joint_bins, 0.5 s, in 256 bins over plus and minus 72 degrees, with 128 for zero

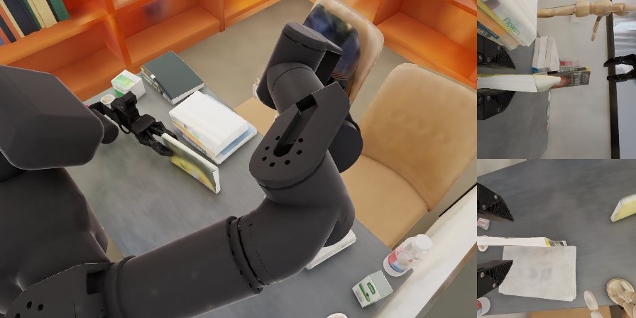R joints -123 -26 121 -93 -49 65 71, 470 -166 300, -17 -9 -98, 97 -19 -15, 54. L joints -6 33 -14 -52 37 -36 -89, 348 221 80, 19 -98 -4, -98 -19 1, 30. Camera 90 -401 981, 36 42 -83, 76 -65 0

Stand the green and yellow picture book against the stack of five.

128 128 128 128 128 128 128 129 128 128 128 128 128 128 128 0
